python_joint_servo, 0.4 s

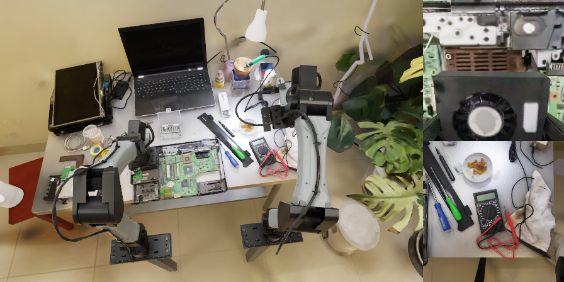R joints -12 77 99 -85 -6 -12, 273 -269 318, 46 0 -89, 3 -100 1, 98. L joints -5 92 53 -38 -1 -7, 313 204 53, 23 0 -97, 3 -100 1, 69. Camera -165 -22 972, 51 -3 -86, -11 -99 -2
right.servo_j([-0.206, 1.348, 1.720, -1.479, -0.097, -0.208])
right.gripper.move(0.098)
left.servo_j([-0.094, 1.602, 0.931, -0.666, -0.022, -0.120])
left.gripper.move(0.069)

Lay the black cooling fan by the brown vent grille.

left.servo_j([-0.090, 1.647, 0.925, -0.641, -0.016, -0.118])
left.gripper.move(0.028)
